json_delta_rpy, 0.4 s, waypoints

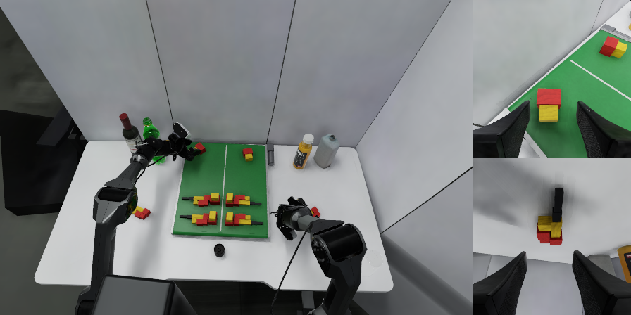R 345 -315 67, 39 -54 -75, 82 58 0, 53. L 601 136 93, 52 -58 -63, -74 -67 1, 58. Camera -88 -39 1027, 57 0 -82, 4 -100 3

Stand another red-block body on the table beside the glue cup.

{"right": {"position": {"x": 0.5, "y": 0.2, "z": -0.3}, "rotation": {"roll": -0.6, "pitch": 0.3, "yaw": 0.2}}, "left": {"position": {"x": 4.9, "y": 2.4, "z": 4.8}, "rotation": {"roll": 0.0, "pitch": -1.7, "yaw": 0.2}, "grip": 0.59}}
